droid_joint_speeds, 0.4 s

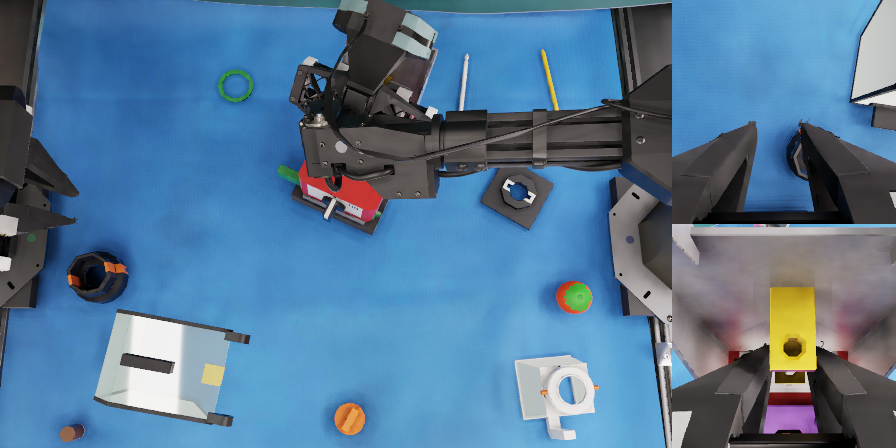R joints -3 27 -10 -40 92 116, 158 -53 154, 64 -31 -71, -42 -91 2, 16. L joints -8 -50 47 2 61 -7, -9 262 227, 0 -49 -87, -100 -1 1, 22. Camera -153 3 790, 22 -1 -97, 1 -100 1

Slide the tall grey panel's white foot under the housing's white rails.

[0.01, 0.02, -0.02, 0.00, 0.04, 0.00, 1.00, 0.00, 0.00, 0.00, 0.00, 0.00, 0.00, 0.66]
